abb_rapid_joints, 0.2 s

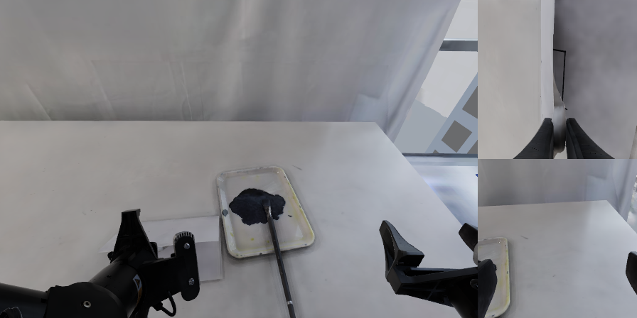R joints -9 -1 0 2 15 -2, 184 -298 196, 98 -3 -18, -3 -100 1, 100. L joints -82 92 -34 63 54 -46, 202 109 95, 71 12 -69, -68 -12 -72, 8. Camera 3 -46 473, 77 2 -64, 2 -100 0
T_ROB_R: MoveAbsJ [-8.7,-0.7,0.2,1.7,14.7,-2.3], vmax, fine, tool0;
T_ROB_R: g_MoveTo 99.8;
T_ROB_L: MoveAbsJ [-82.0,91.7,-33.6,63.0,54.2,-46.4], vmax, fine, tool0;
T_ROB_L: g_MoveTo 8.3;

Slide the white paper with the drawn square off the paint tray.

T_ROB_L: MoveAbsJ [-82.9,92.5,-32.6,63.8,55.0,-49.4], vmax, fine, tool0;
T_ROB_L: g_MoveTo 0.0;
